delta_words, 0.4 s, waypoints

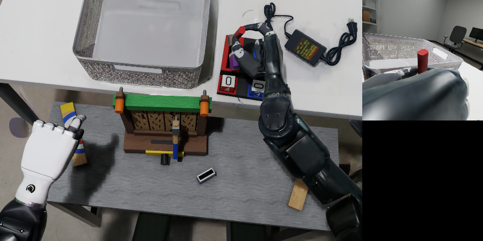R 117 713 469, -76 -1 65, 63 -24 74, 14, tips -29 90 166, -31 130 175, -32 98 117, -51 101 113, -69 103 108. L -194 733 273, 24 58 78, 27 -81 52, 26, tips -12 97 168, -14 143 178, 0 104 118, 20 108 119, 38 109 119. Camera 875, 0 93 36, 100 0 0

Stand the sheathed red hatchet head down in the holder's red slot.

R right 8 up 5 away 34 tipnear 8 cw 7 close 14t500500500 L left 52 down 63 near 9 tipnear 8 ccw 11 tipright 8 open 6t500501500i500499500
